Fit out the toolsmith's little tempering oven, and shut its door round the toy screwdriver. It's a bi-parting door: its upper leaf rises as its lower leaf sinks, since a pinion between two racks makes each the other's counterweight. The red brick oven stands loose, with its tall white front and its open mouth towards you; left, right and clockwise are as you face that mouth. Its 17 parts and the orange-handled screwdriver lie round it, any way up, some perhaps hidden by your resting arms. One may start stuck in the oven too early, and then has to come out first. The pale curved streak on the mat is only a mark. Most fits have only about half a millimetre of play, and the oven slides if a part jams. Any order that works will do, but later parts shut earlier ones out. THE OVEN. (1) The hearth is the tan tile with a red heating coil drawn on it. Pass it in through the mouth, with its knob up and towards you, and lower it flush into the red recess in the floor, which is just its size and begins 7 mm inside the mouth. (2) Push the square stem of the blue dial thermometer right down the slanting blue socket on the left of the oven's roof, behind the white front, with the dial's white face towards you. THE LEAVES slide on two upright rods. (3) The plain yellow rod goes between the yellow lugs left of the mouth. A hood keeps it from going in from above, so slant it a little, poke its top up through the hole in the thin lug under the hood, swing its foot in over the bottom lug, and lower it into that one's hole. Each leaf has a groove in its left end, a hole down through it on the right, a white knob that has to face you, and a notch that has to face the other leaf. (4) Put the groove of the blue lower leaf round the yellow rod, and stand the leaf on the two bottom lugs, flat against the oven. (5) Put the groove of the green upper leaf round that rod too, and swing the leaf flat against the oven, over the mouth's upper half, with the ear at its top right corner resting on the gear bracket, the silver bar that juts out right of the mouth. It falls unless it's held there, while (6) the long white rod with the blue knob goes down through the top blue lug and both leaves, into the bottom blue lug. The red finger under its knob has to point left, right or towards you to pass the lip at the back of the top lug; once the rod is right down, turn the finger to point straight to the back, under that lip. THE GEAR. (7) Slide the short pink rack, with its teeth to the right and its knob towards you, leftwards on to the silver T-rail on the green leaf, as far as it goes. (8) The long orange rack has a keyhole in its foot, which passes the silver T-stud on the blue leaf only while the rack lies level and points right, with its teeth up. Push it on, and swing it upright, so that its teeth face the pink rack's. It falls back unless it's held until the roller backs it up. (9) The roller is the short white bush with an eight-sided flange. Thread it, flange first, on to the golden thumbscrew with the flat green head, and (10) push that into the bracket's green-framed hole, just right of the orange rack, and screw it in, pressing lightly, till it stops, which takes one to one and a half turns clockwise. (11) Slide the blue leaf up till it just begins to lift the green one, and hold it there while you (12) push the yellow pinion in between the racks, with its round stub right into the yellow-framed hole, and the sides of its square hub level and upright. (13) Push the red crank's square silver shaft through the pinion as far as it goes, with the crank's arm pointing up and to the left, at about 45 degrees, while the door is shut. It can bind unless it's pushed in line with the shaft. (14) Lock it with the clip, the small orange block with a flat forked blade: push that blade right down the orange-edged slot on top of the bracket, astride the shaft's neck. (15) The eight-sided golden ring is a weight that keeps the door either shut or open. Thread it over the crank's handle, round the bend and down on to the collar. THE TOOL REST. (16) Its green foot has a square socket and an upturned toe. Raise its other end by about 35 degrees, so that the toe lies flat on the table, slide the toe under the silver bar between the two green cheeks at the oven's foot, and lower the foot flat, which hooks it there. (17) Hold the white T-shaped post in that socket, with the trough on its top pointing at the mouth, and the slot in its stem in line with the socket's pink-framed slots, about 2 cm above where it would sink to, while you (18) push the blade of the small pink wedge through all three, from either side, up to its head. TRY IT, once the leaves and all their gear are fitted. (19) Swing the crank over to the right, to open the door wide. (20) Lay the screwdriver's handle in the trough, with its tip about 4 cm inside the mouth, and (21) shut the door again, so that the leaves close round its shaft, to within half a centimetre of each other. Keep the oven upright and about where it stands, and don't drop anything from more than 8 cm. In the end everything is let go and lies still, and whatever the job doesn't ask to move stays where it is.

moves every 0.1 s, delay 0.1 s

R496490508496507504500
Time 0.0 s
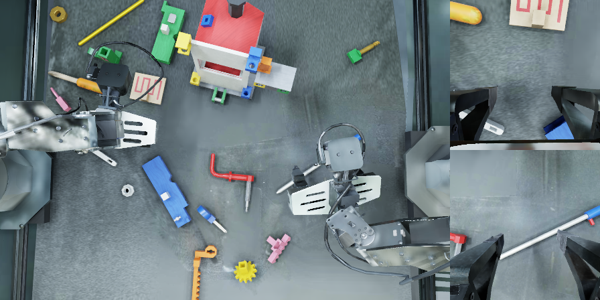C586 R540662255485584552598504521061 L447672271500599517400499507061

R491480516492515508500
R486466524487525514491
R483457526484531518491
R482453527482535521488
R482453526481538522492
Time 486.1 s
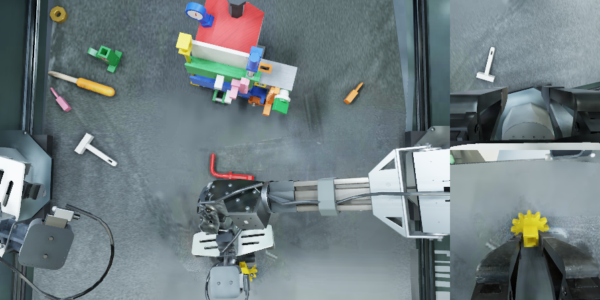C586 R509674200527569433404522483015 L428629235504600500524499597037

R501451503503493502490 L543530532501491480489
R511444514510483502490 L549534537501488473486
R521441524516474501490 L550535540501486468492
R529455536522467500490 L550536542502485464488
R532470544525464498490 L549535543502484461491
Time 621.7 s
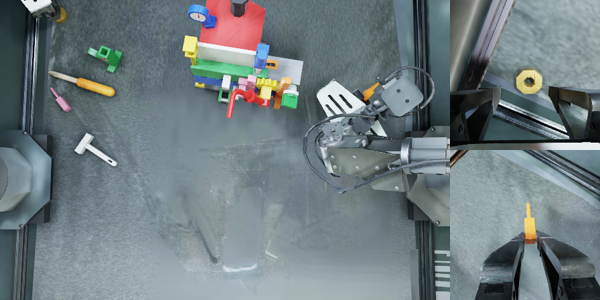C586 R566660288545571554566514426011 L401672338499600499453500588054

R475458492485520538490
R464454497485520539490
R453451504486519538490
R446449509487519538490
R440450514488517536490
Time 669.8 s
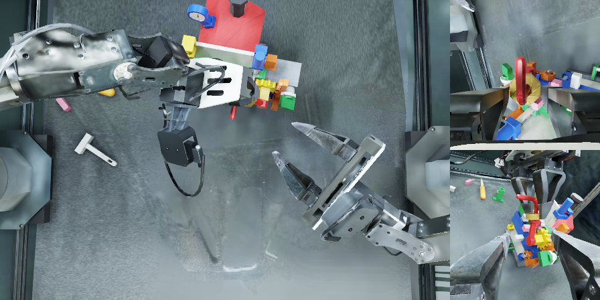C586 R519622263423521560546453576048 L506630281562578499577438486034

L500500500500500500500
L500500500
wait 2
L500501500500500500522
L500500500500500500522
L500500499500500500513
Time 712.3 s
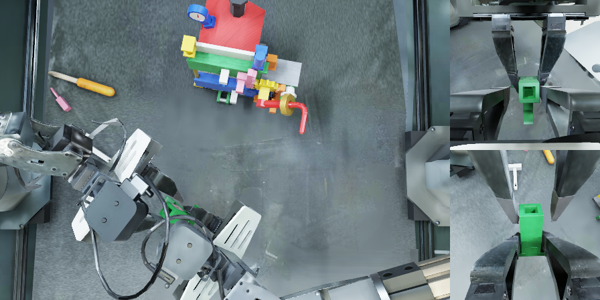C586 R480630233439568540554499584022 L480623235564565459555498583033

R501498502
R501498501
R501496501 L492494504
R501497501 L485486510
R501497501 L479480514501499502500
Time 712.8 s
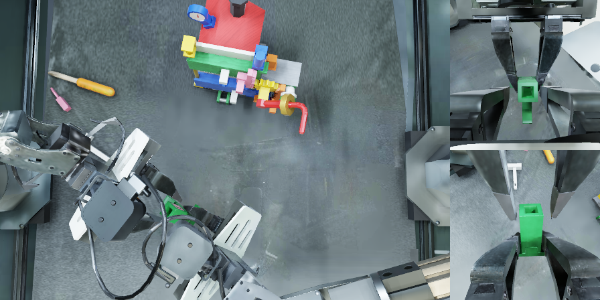C586 R480630233439568540554499584022 L479622235564565458556498583033

R501497501 L477478515501498503500
R509489497500504500490 L463486511505495511500
R517482493500506500490 L450494509510492519500
R521493506500518501490 L438510500515489529500
R520507518500528502490 L432523492518488534500
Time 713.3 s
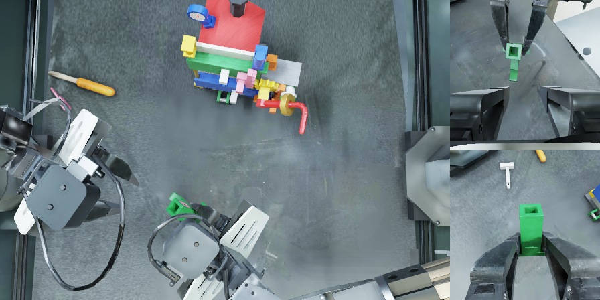C586 R484629234442568545560498580022 L462617240554578468547504588033

R514528537502535501490 L428528490520488537500
R508542549503537500490 L426528493521488538500
R506550557503540500490 L433524499518490532500
R506550561502542500490 L440519501515493526500
R509549559502543500490 L464513503510496516500
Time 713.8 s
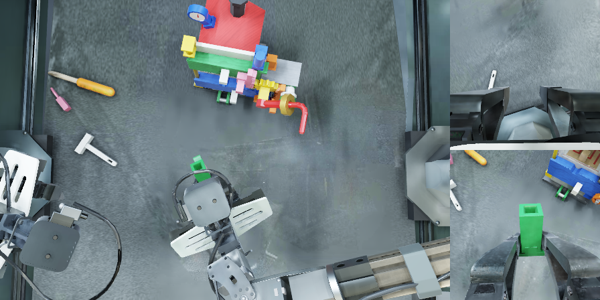C586 R489643251471567569592499539022 L433626234511599493528503596033

R511548556502543500490 L482508503506499508500
R511542546502534499490 L494506503503500503500
R510538537501526499490 L497505503
R507529525501515500490 L498505503
R506523518500508500490 L498505502
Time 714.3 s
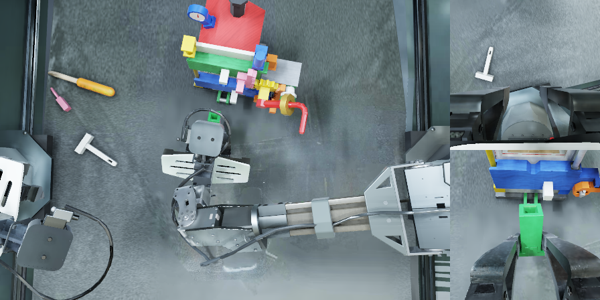C586 R492662273509565575599499488022 L427627234502600498525501597033

R503513509500503500490 L498505502
R503506503 L498505502
R503503500 L498504502
R503503501 L498505502
R503502500 L498505502
R503502500 L498505502
R503501501 L498504502
R503501500 L498505502
R503501500 L498505502
R503502500 L498505502
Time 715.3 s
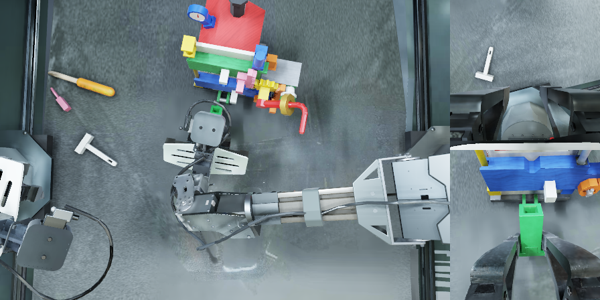C586 R492666276512566575599500485021 L427627234502600498525501597033

R502501499 L498505502
R501501500 L498505502
L498504502
L498504502
L498505503
L498505502
L498504503
L498504503
L498505502
L498505502
L498505502
L498504502
L498505502
L498505502
L498504503
R500501500 L498505502
R500502501 L499505502
R501503502 L498505502
R501504502 L498505503
R502506502 L498504503
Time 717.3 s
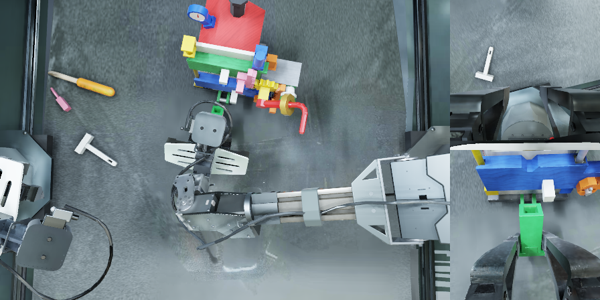C586 R492667276512565575599500484021 L427627234502600498525501597033

R502505504 L498505502
R502506504 L498505502
R502505504 L498505502
R502505504 L498505502
R502505504 L498505502
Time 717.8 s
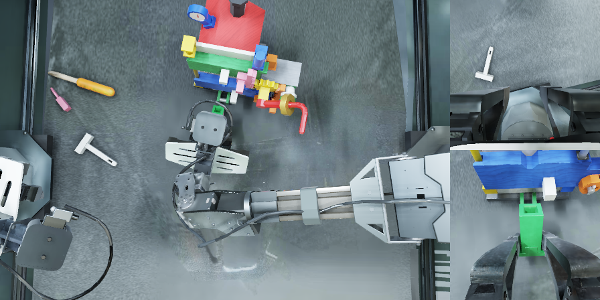C586 R493669276512565575599500484021 L427627234502600498525501597033

R502505504 L498505502
R502505503 L498505502
R502505504 L498505502
R502505504 L499504502
R502504504 L499504502
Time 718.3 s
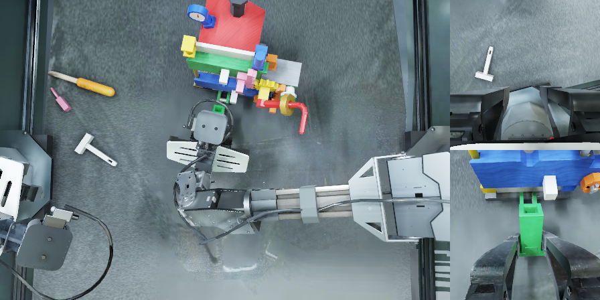C586 R493670277512565575599500484021 L426627234502600498525501597033

R501502503 L498504502
R501502502 L498504502
R501501502 L499504502
R501501502 L499505503
L498504502
R501501502 L498504502
L498504503
R501501502 L498504502
R501500502 L499505502
L498505502
L498504502
R501500502 L498504502
L498504502
L498505502
L498505502
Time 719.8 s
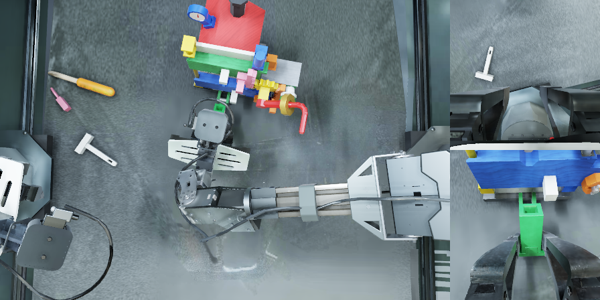C586 R493671278513565575599499484022 L426627234502600498525501597033

L498505502
L498505502
L498505502
L498504503
L498505502
L499503501
L499503501
L499503501
L499503501
L500503501
R500500500 L499503502
L499503501
R500501501 L499503501
R500501501501501500490 L499503501
R500502502 L499503501
R500502502 L499503501
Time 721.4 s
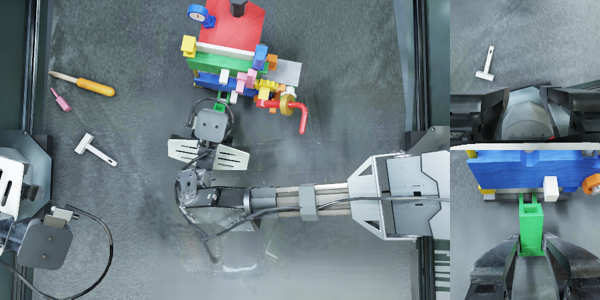C586 R493671278513565575599499484022 L426628234502600499525501597033

R500502502 L499502501
R500502503
R500502503
R501502504
R500502504
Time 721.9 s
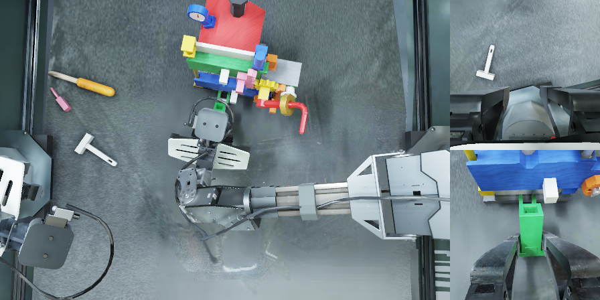C586 R493671279513565575599499484021 L426628235501600500525500597033

R500502504
R500502504
R501502504
R501502504
R501503506
R501502505
R501502505
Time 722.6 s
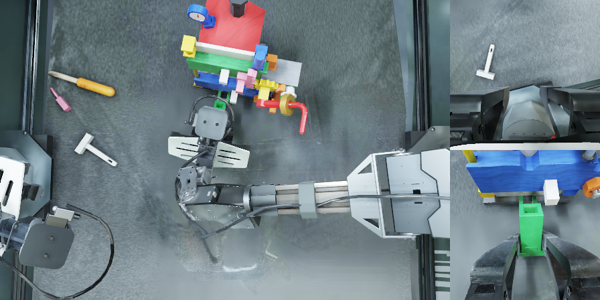C586 R493671279513565575599499483021 L426628235501600500525500597033

R502502506
R502501506
R502501506
R501501505
R501500505
R501500506
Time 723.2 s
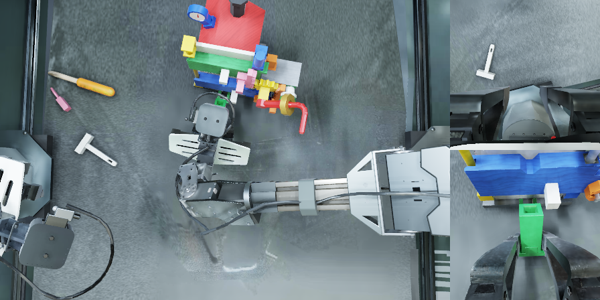C586 R494672281513564575599499483021 L426628235501600500525500597033

R502500507
R500500500
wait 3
R500500501
R500500502
R500500502
R501500503
R501500503
R501500503
R501500504
R501499505
R501500505
R500499504
R501500504
R501500505
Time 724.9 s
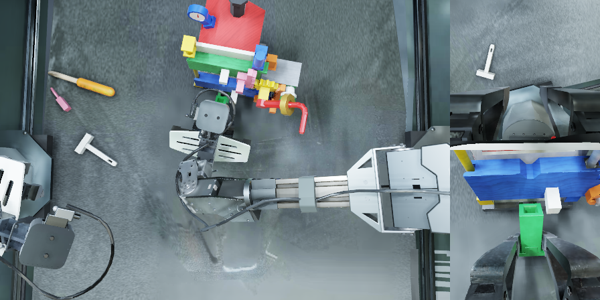C586 R494672282514564575598500483021 L426628235501600500525500597033

R501500505501499500490
R502500505
R501500505
R501500505
R502500505
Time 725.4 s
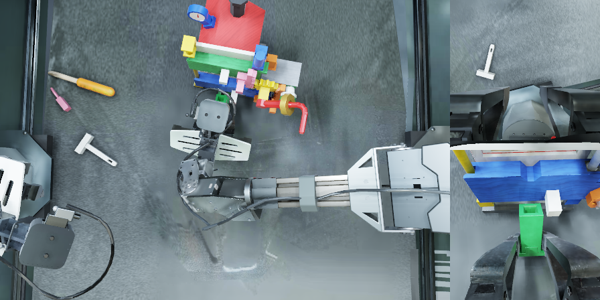C586 R494672283513564576599499484022 L426628235501600500525500597033

R501499506
R502499507501501500490
R502500507
R502500507
R501500506
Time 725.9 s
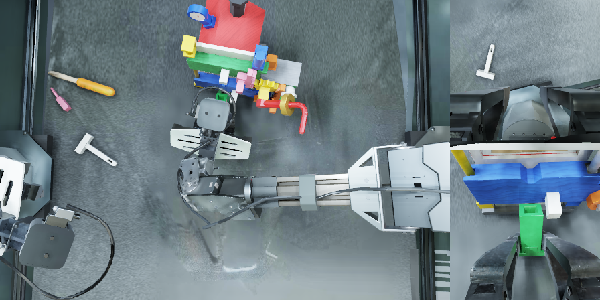C586 R494672284513563576599499484022 L426628235501600500525500597033

R501500507
R502501506
R502501506
R501500506
R501500506
R501500506
R501500506
R502500506
R502500506
R500500500
R500500500
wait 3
R500500502
R501500503
R500500503
R500500504501500500490
R501500504
R501500504503500499490
R501501504504500499490
R501501504506500498490
R500501503505500499490
R501501504505501499490
R501501505505501499490
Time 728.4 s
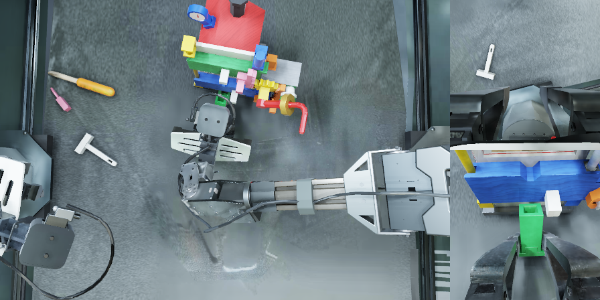C586 R494672283513559580599500484022 L426628235501600500525500597033

R501501505505501498490
R501501504505501499490
R501501505506501499490
R501501505506500499490
R501500505506500499490
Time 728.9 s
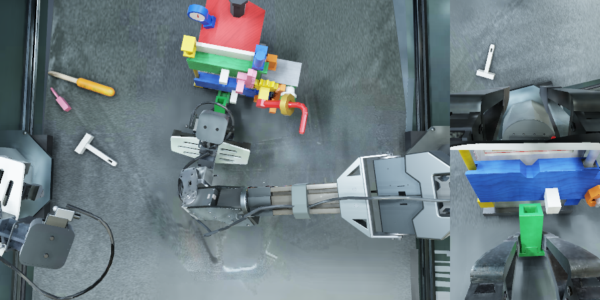C586 R494672283514553583599500484022 L426628235501600500525500597033

R501501505505501498490
R501500505505501498490
R501500506505501499490
R501500505505501499490
R500500506505501499490
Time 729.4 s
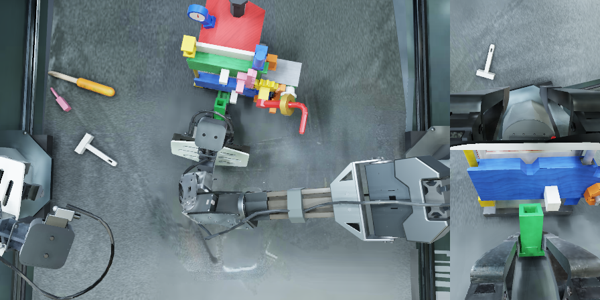C586 R494673283514547587599499484022 L426628235501600500525500597033

R501501505504501499490
R501500505
R501499506
R501499505
R501499505
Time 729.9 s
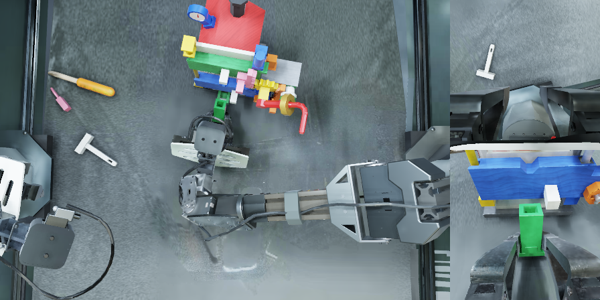C586 R494673283515544589599499484022 L426628235501600500525500597033

R501500505
R501499506
R501500506
R501500505
R501500505
R501500504502501500490
R501500504503501499490
R500500503503501499490
R500500502
R500500501503501500490
R500500501504500499490
R500500501504500499490
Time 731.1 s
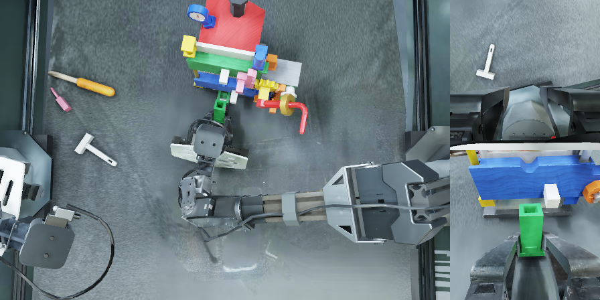C586 R494673282515541590599499483022 L426628235501600500525500597033

R500501501504500499490
R500501501505500499490
R501501501505501499490
R500500501505501499490
R500500502505500499490
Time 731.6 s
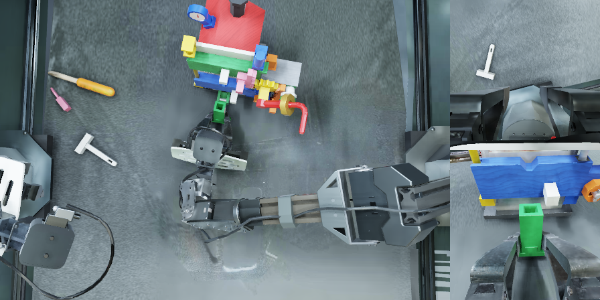C586 R494674282516535592599499483022 L426628235501600500525500597033

R500500501505500499490
R500500501505500500490
R500500501505500499490
R500501501505500499490
R500500501505501499490
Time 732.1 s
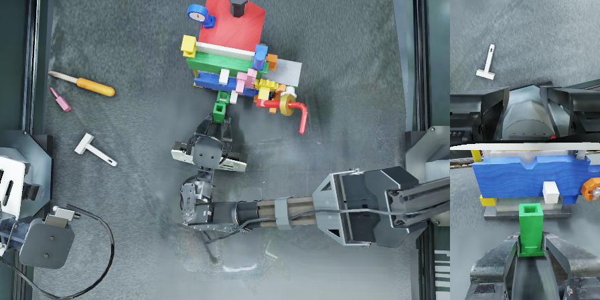C586 R494674282516528595599499484022 L426628235501600500525500597033

R500500501505501499490
R500500501505500499490
R500501501505500499490
R500500501504500500490
R500500501504500500490
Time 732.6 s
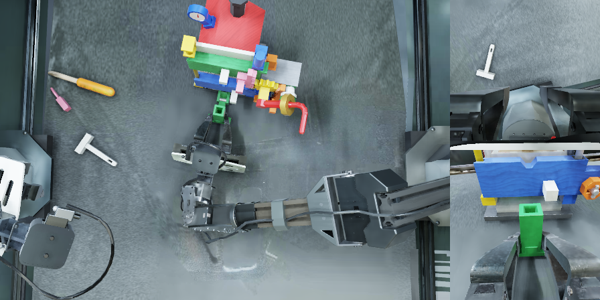C586 R494675282516522596599499484022 L426628235501600500525500597033

R500500501504500499490
R500500501504501499490
R500500501504501499490
hold
hold
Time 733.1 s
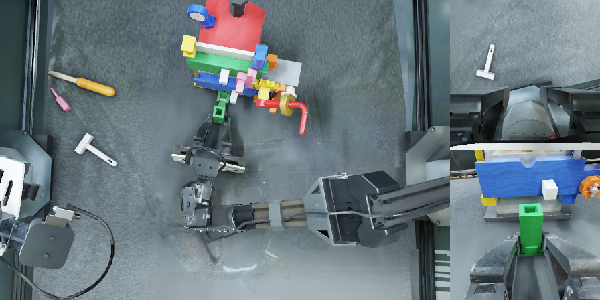C586 R494675282517516597599499483022 L426628235501600500525500597033

hold
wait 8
R500499501501500500515
R500499501500500500515
R500500501500500500513
R500503496
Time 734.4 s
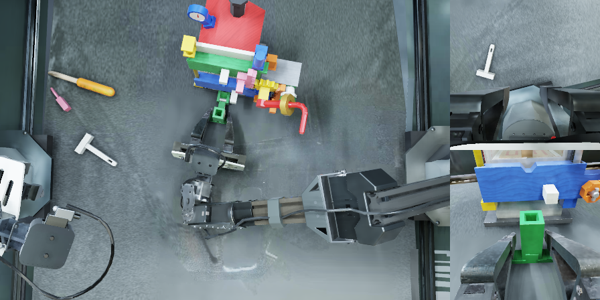C586 R494674284518514597598500482034 L426628235501600500525500597033

R498502490
R498502489
R498503489
R497497480
R494491471
R493486463499497500500
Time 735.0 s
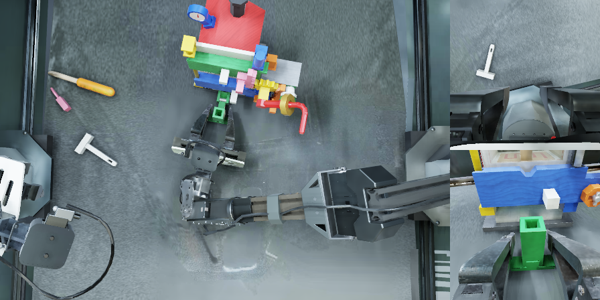C586 R494673284520514597598500480035 L426628235501600500525500597033

R492485458498497501500
R498486461495498496500 L504513506501502504500
R505488465492499491500 L507526511503504507500
R520485469484501481500 L514544521507508516500
R533482469478502473500 L518555527510512522500
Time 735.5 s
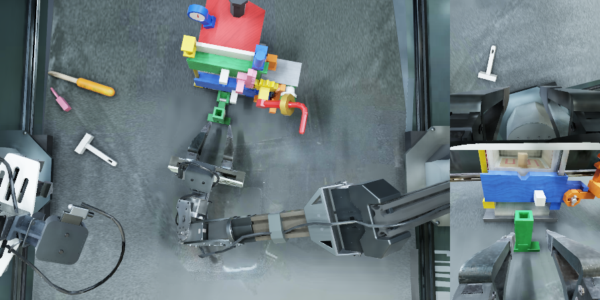C586 R495669274522516596597488480035 L428633237496600502529499596033

R543475468472500468500 L523561531512514527500
R548471466468498467500 L526561532514515528500
R549462465465494469500 L520556529512514524500
R551457466463491472500 L513553527509512519500
R551451468461485477500 L500544522506508512500
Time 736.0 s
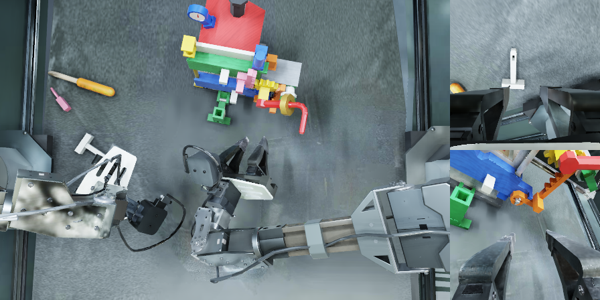C586 R514656266536540584577436497035 L437660249461589522549500587033

R551449470459481482500 L493535518503504506500
R550449473460476489500 L491519511502502503500
R551451476460472494500 L493508506
R551459476462468499500 L495502503
R551466477464466501500 L495500502
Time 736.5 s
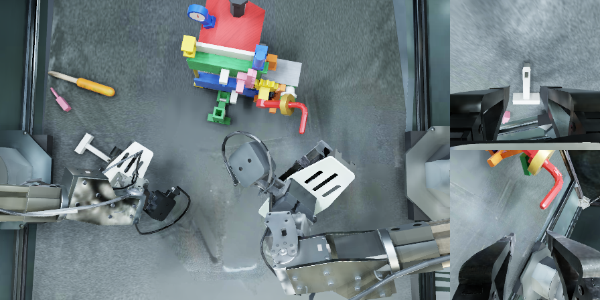C586 R536632259526575561550436558035 L437671254456585528554500584033

R551481474466464502500 L494499501
R552491471467462502500 L494499502
R552505466468462500500 L494499502
R552515462469462499500 L495499501
R546522460473466497500 L495499501
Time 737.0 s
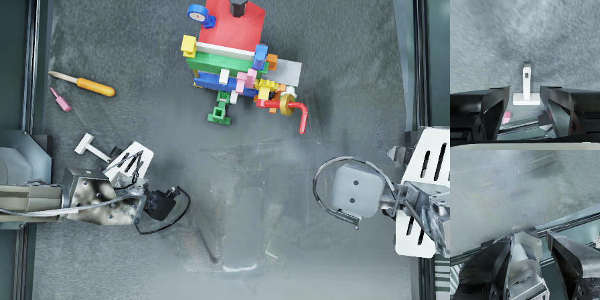C586 R559622251500597525503475597035 L437671254456585528554500584033

R541524461476471496500 L494499502
R524519471484483496500 L494499502
R510513482491493497500 L494499502
R502509489496497497500 L494499502
R500508490497498497500 L495499501
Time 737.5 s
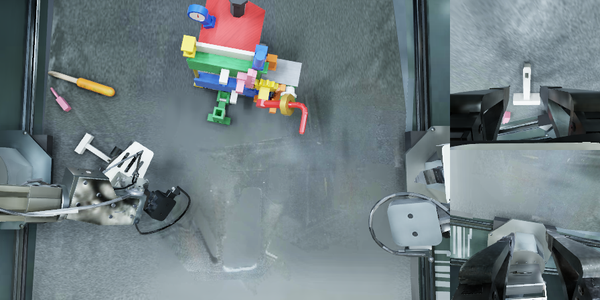C586 R572627243498600503474497596035 L437671254456585528554500584033

R500507490497498497500 L494499501
R500507490497498497500 L495499501
R500507491498498497500 L495499502
R500507491498498497500 L495499502
R500507491498498497500 L494499502
R500507491498498497500 L495499501
R500507491498498497500 L495499501
R499507491498498497500 L495499501
R499507491498498498500 L494499502
R499507491498498497500 L494499502
R499507490497498497500 L495499502
R499507490498498497500 L495499501
R499507491498498498500 L495499501
R499507491498498497500 L495499501
R499507491498498497500 L495499502
R499507490498498497500 L495499501
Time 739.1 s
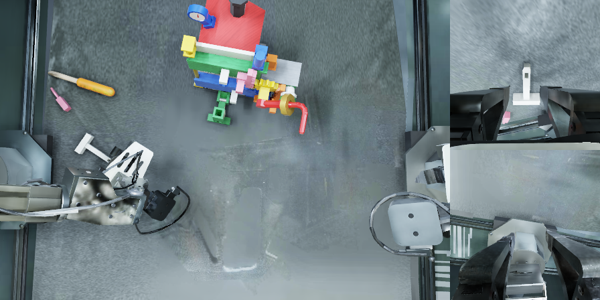C586 R572627243498600502474497596035 L437671254455585528554500584033

R500508490498498497500 L496498502
R499507490497498497500 L497498501
R499507491498498497500 L497498501
R499507490498498497500 L497498501
R499507491498498497500 L497498501
R499507490498498497500 L495501502
R500508491498498497500 L494504503
R499507490498498497500 L494505504
R499507490498498497500 L494505504
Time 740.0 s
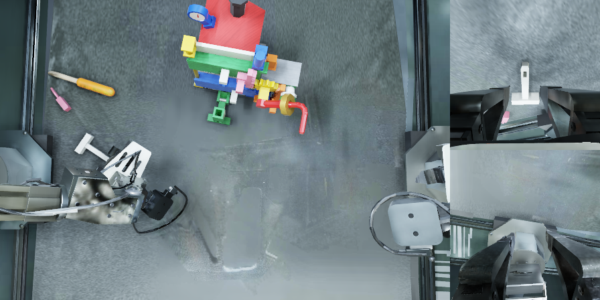C586 R572627243498600502474497596035 L435672255455585528554501584033

R499507490498498497500 L494505504
R499507491498498497500 L495504503
R499507490497498497500 L495504503
R500506492498498498500 L495504503
R500505492498498498500 L495504503
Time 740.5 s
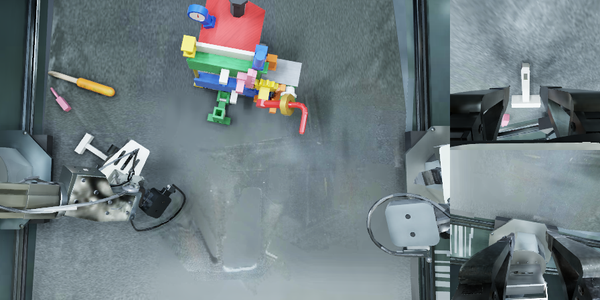C586 R572627243499600502474498596035 L434674256455585528555500584033

R500505493 L495504503
R500505493 L495504503
R500505494 L495504503
R500505494 L495504503
R500505493 L495503503
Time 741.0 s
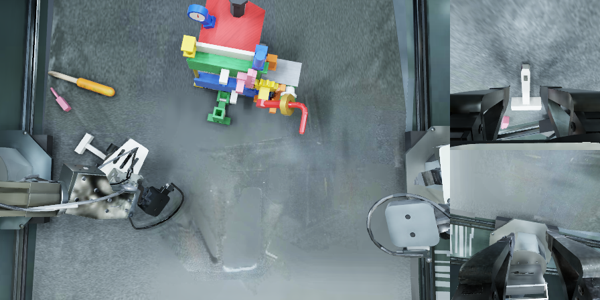C586 R572628242499600501474498596035 L433675256456585528555501584033

R500505493 L495503502
R500505494 L495504502
R500505494 L495504503
R500505493 L495504503
R500505493 L495503502
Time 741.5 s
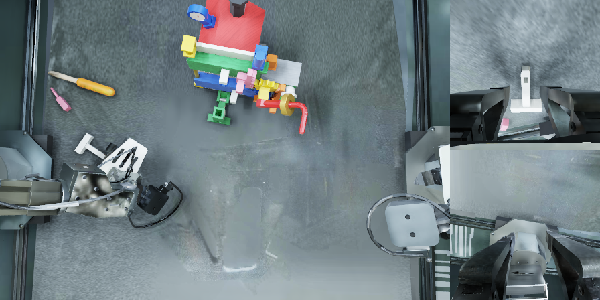C586 R572628242499600501474498596035 L433677257456585528555501584033

R500505493 L496502502
R500505493 L497501501
R500505494 L497501501
R500505494 L497500501
R500505493 L497500501
R500505494 L497500501
R500505494 L496500501
R500505494 L497500501
R500505493 L497500501
R500505493 L497500501
R500505494 L497500501
R500505493 L497500501
R500505494 L497500501
R500505494 L497500501
R500505493 L497500501
R500505494 L497500501
R500505494 L497500501
R500505494 L497500501
R500505493 L497500501
R500505493 L497500501
R500505493 L497500501
R500505494 L496500501
R500505493 L497500501
R500505493 L497500501
R500505494 L498500501
R500505494 L498500501
R500505493 L497501501
R500505494 L497502501
R500505493 L497502501
R500505493 L497503501
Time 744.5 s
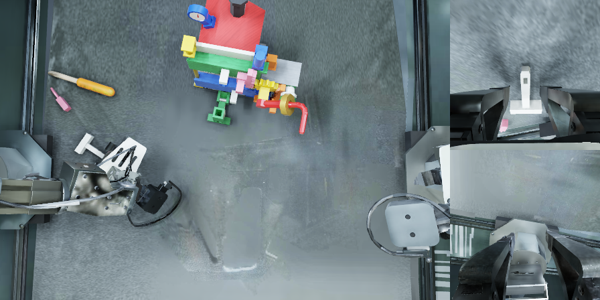C586 R572628242499600501474498596035 L432678257455585528554501584033

R500505494 L498503501
R500505493 L497503501
R500505493 L497502501
R500505493 L497501501
R500505493 L497500501
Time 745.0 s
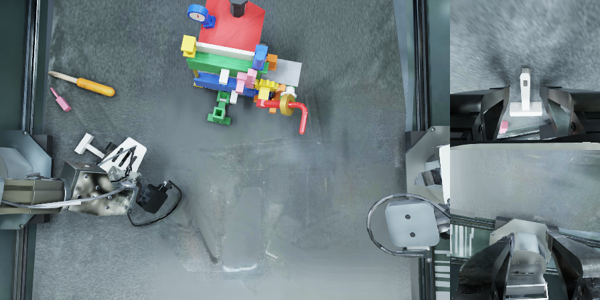C586 R572628242499600501474498596035 L431678257455585528554501584033

R500505494 L498500501
R500505494
R500505493
R500505494
R500505494
R500505493
R500505493
R500505494
R500505493
R500505493
R500505494
R500505494
R500505493
R500505494
R500505493
R500505494
R500505494
R500505494
R500505494
R500505494
R500505493
R500505494
R500505493 L500500500500500500466
R500505493 L500500500500500500466
R500505494 L500500500500500500480
R500505494 L500500500500500500491
